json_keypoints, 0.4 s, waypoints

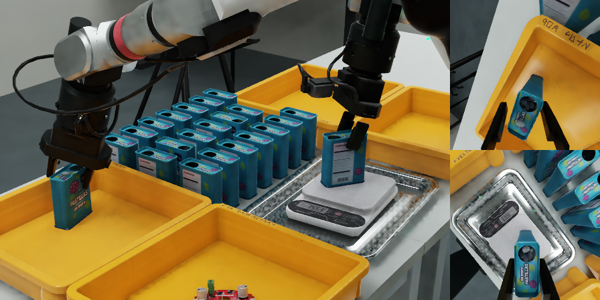R 194 -32 128, 21 31 -93, 83 -56 0, 34. L 539 340 91, 40 -18 -90, -81 -54 -25, 50. Camera -419 1098 668, 57 -71 -41, -78 -62 0
{"right": {"points": [168.4, -68.7, 239.6, 171.4, -16.7, 128.2, 215.8, -46.8, 128.3]}, "left": {"points": [491.2, 362.2, 198.6, 511.1, 321.6, 82.2, 567.1, 358.9, 99.4]}}

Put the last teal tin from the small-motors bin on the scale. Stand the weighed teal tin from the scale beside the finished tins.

{"right": {"points": [173.8, -67.5, 262.9, 180.8, -17.5, 151.6, 218.1, -43.1, 151.7]}, "left": {"points": [483.0, 365.7, 192.7, 515.4, 315.8, 82.9, 561.2, 366.4, 95.3]}}
